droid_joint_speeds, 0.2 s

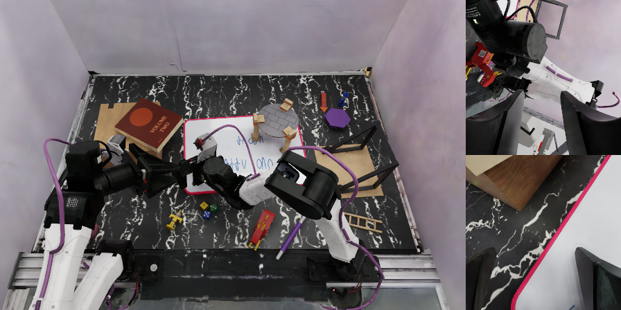R joints 59 123 59 49 12 23, 306 154 53, 67 70 -27, 62 -72 -32, 86. L joints -3 37 44 -41 45 -71, 171 153 273, 55 -74 -39, 31 -25 92, 42. Camera -168 12 930, 51 -1 -86, 0 -100 1

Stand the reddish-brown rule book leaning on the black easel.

[-0.18, -0.08, -0.05, 0.03, -0.15, 0.65, 0.04, 0.00, 0.00, 0.00, 0.00, 0.00, 0.00, 0.53]
